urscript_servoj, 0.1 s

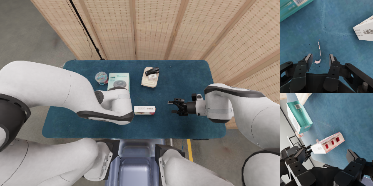R joints -16 -1 -8 -157 60 114 -87, 336 -210 141, 8 83 -55, -44 -47 -77, 85. L joints -131 -23 103 -150 -127 207 90, 305 159 77, 9 -7 -99, -48 -88 2, 36. Camera 149 -20 833, 36 4 -93, 9 -100 0
servoj([-0.2754, -0.0169, -0.1315, -2.7401, 1.0438, 1.9815, -1.5165]) # right
rq_move(0) # right
servoj([-2.2851, -0.4051, 1.8011, -2.6243, -2.2187, 3.6104, 1.5658]) # left
rq_move(147) # left

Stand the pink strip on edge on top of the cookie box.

servoj([-2.4152, -0.4906, 1.9259, -2.5525, -2.2049, 3.7054, 1.5018]) # left
